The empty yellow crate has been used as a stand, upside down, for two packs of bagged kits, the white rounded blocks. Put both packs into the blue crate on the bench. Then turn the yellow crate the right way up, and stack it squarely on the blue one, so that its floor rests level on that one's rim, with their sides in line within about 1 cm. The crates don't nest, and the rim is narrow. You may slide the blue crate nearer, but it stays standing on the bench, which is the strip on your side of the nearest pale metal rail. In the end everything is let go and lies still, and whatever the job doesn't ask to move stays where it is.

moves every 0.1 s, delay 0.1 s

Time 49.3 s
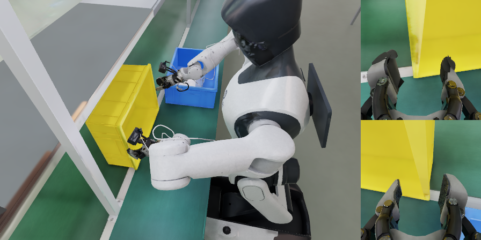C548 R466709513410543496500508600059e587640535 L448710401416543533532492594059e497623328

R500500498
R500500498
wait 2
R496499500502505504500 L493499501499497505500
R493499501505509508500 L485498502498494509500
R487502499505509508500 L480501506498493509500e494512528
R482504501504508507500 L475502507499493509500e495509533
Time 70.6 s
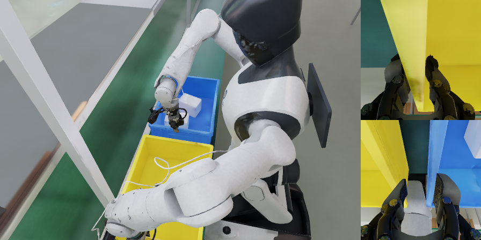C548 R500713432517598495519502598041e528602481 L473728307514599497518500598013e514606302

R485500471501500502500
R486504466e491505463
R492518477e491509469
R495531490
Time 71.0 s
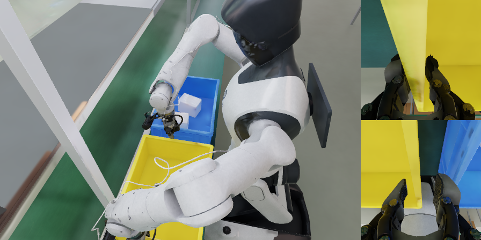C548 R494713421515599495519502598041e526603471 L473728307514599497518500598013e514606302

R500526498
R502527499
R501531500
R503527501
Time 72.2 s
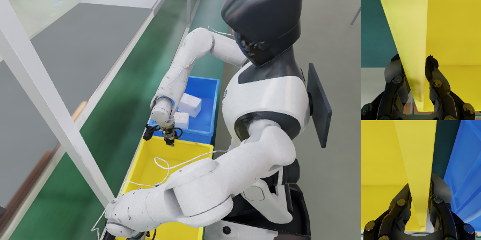C548 R494728419514599496519501598015e522611465 L473728307514599497518500598013e515605302

R498467502 L498468501
R497467502 L497467501
R498480502 L498480501
R498492502 L498493501
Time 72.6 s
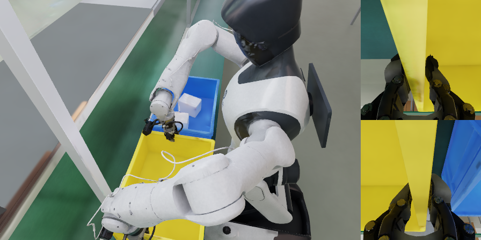C548 R494718419514599496519501598015e525605466 L473717307515599497518501598013e519599301

R500498502
R500499502
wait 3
R500476504 L500477503
R501453507 L500454506
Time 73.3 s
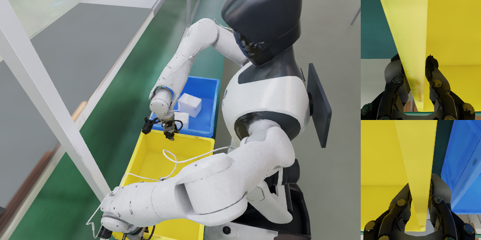C548 R495715419515599496519501598015e526602467 L473715307515599497518500598013e520597301

R497441508 L496441508
R497441508 L496440508
R499443512500501500490 L498442511500501500490e521481500
R500444515e529469501 L498443515e519482503
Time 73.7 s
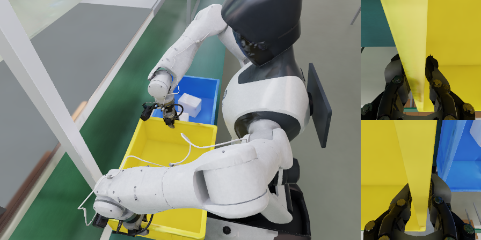C548 R495693422516599496519501598015e534591470 L474693311516599497518500598013e528589301

R501455530e530472509 L500455530
R502466544 L502464543
R505483545 L505481544
R505494540 L505492539
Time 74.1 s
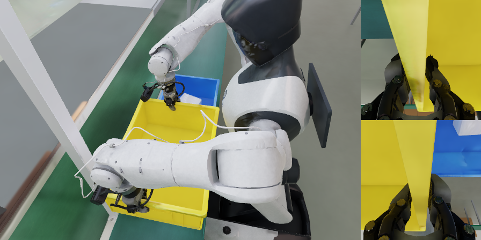C548 R496677435515599496519501598015e545581475 L475677323515599498518499598013e532582304

R506500538 L507499537
R504500525 L505500524
R504501525 L504500525e496492516
R505501532 L505501531e494492519
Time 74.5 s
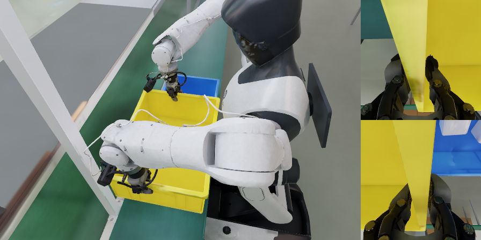C548 R499676447515599496519501598015e550579483 L476676336515599498519499598013e531579309

R506501538 L506500537
R504501525 L505501524
R504501525e508503518 L505501524
R505501532e510505522 L507501531
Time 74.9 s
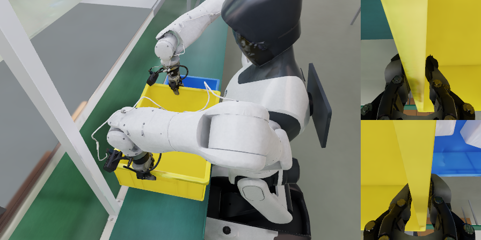C548 R500676459515599496519501598015e555579489 L478676347515599498519499598013e529577316

R506501538 L507501537
R504501524 L505501524
R504501524 L505502523
R505502532 L507502530
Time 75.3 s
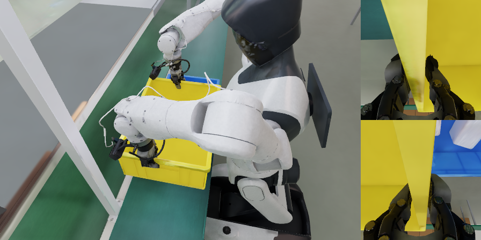C548 R503677470515599496519501598015e559580497 L480676359515599498519499598013e527576321

R506502538 L508502537
R504501525 L505502524
R504501525 L505502524
R505501532 L507502531
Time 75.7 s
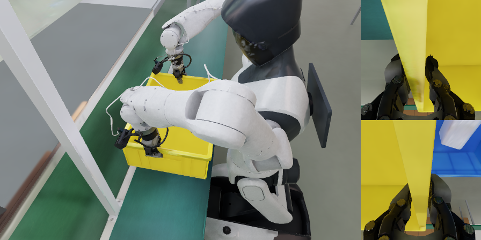C548 R505677482515599496519501598015e563581501 L482677370515599498519499598013e524576327

R506502538 L508502537e489505516
R503500525 L505502524e491505508
R503500525 L506502524
R505501532 L508502531
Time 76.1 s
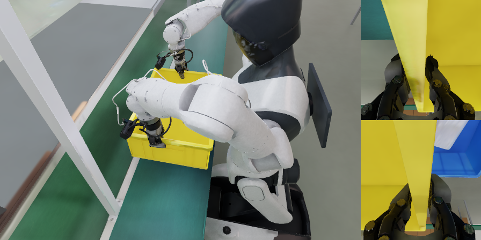C548 R507678493516599496519501598015e567582506 L485677382515599498519500598013e521577333

R506502539 L509503537
R503500526 L506502525
R503500526 L506502525
R505500532 L508502531
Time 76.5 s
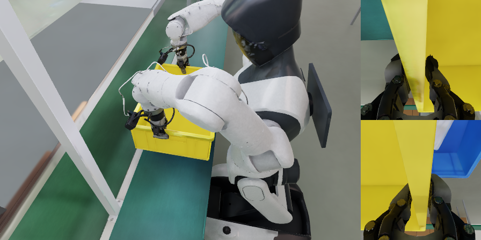C548 R510679504516599496519501598015e571584509 L487678393515599497519500598013e519578340

R507501538 L509503537
R503500526 L506502524
R503500526 L506502525
R504501533e501499499 L508503531
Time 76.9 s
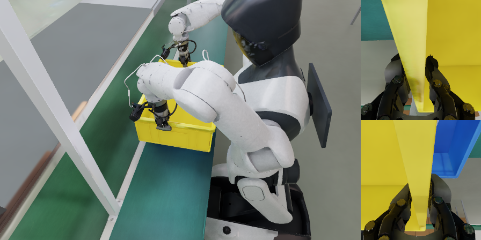C548 R512679516516599495519501598015e573586512 L489678404515599497519500598013e517579348

R507501539e501500500 L510503537
R504499526 L507502525
R503499527 L507502525e506501525
R504500533 L509503531e507502531
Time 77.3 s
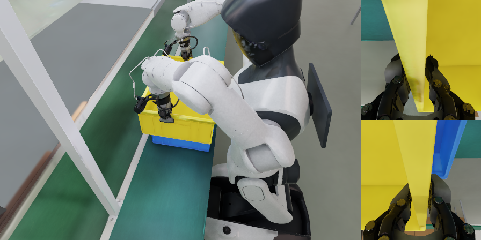C548 R515680527516599496519501598015e574587513 L492679416515599497519500598013e516581357

R506502536 L509503534
R503501525e495499497 L507502524
R503500522e493497495 L507502520
R502499522 L507501520
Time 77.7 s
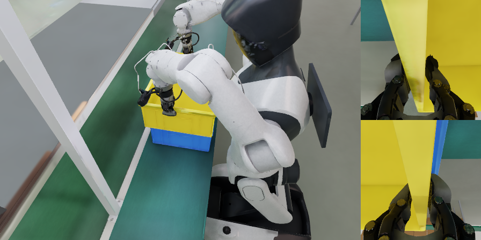C548 R517681538515599495520502598015e574588515 L494680427514599497519500598013e518583367

R503500521 L507502519e507504519
R502500517 L506502515e507502517
R501499513e493497495 L505501511
R500499511e491495493 L504500509
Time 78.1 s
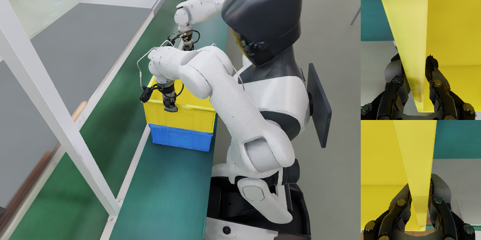C548 R518681544515599495520502598015e573589515 L495681433514599497519500598013e520584373

R500498511 L505501509
R500499511 L505501509
R500499510 L505501509
R501499510 L506501508
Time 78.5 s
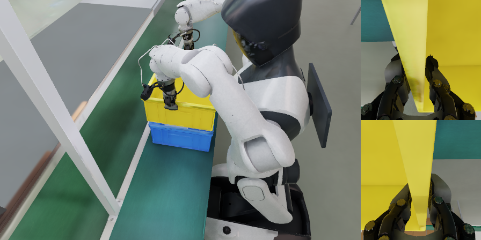C548 R519681548515599495520502598015e571588514 L495681436514599497519500598013e520586375

R500499508e492496493 L505501506
R499499505e492495492 L504501503
R499498503 L503500501
R499498502 L503500501
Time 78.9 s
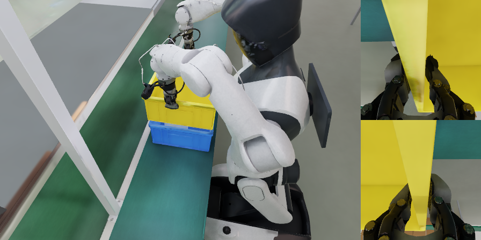C548 R519682549515599495520502598015e569588513 L496681438514599497519500598013e520586377

R499498502 L503500501
R499498502 L503500500
R499499502 L503500500
R499499502 L502500500
R499499501
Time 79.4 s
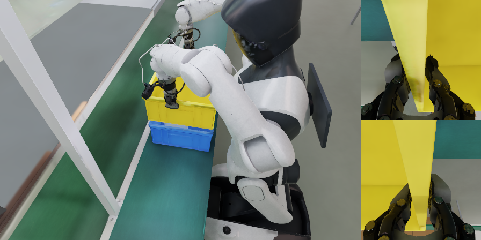C548 R519681550516599496519501598015e569588513 L496681438515599497519500598013e520586377

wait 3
R499505500 L501506500
R500509500 L502510499
R501511500 L503512499
R502510499 L503510499
R502509499e494499497 L502510499
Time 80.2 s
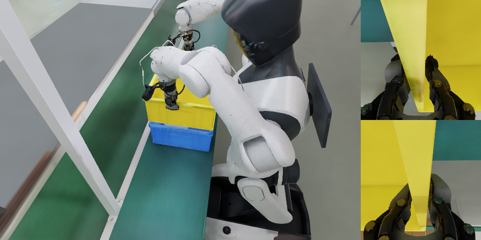C548 R519684550515599496519501598015e568588513 L497683438514599498519499598013e520587377

R502507499e494498495 L502507499
R502506500 L502507499
R501507500 L501508499
R501507499 L501508499
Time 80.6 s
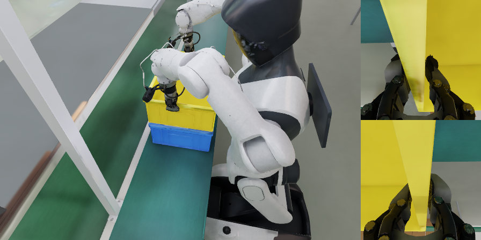C548 R519686550515599496519501598015e567588512 L497686438515599498519499598013e519588377

R501505499 L501505499
R502503499 L501503499
R501501499 L501502499
R501501499 L501502499
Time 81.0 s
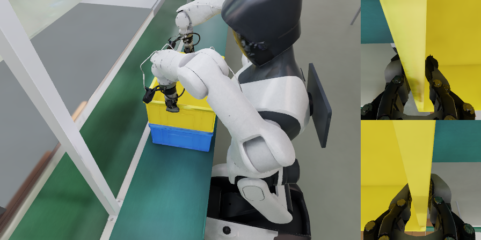C548 R519687550515599496519501598015e566589512 L497687438515599498519499598013e518589377

L501502499
L501502499
L500502499
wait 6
R501501499500500500540 L500502499499500500540
R501501499500500500540 L500501499499500500540
R502501498499500499538 L498501500500500501540
R502502497499499499517 L498499501501500501520
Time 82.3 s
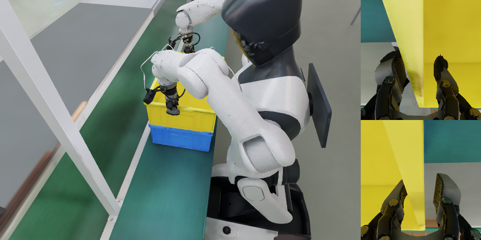C548 R519687550514599497520500598048e567588512 L498687438516599497519500598046e519589377

R501503497499499499505 L499499501501500501507
R501502497 L499499502
R501501498
hold
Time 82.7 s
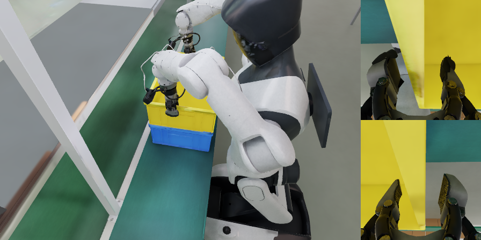C548 R519687550515599497519500598059e566588512 L497687438515599497519500598059e519588377

R499478499 L499477501
R498456500 L497455501
R492441504 L492442502
R492441503 L493442502
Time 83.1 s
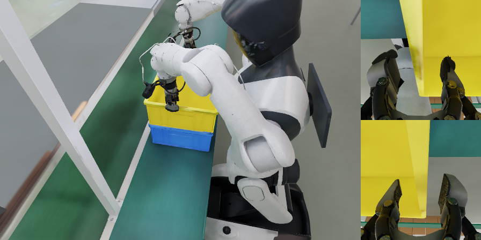C548 R519677549517598495519502598059e568586511 L497676438516599497520500598059e521585376

R494464503 L495465502
R497487503 L495488501
L498501498
L499501498
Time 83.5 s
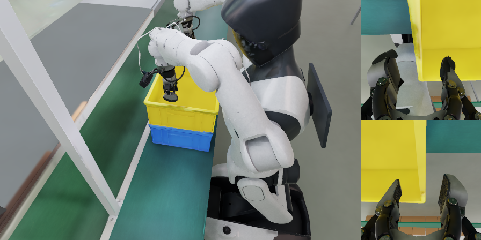C548 R518665550516599496519501598059e569584508 L496665439515599498519499598059e525581375

hold
hold
hold
hold
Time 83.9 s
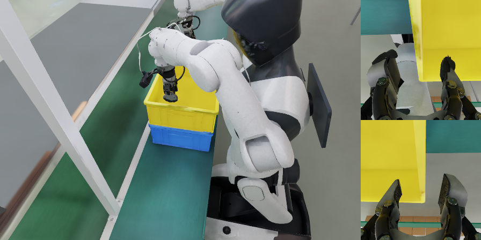C548 R518665550515599496519501598059e570584508 L496665438515599498519499598059e525581375

hold
hold
hold
hold
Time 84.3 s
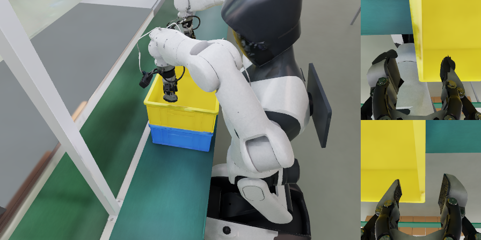C548 R518665550516599496519501598059e570584508 L496665438515599497519500598059e525581375

hold
hold
hold
hold
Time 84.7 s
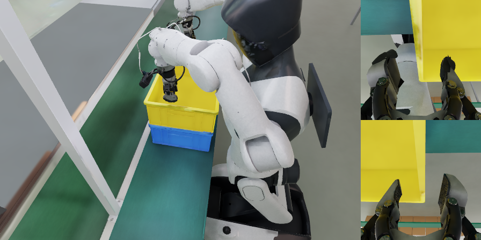C548 R518665550516599496519501598059e570584508 L496665438515599498519500598059e525581375

done
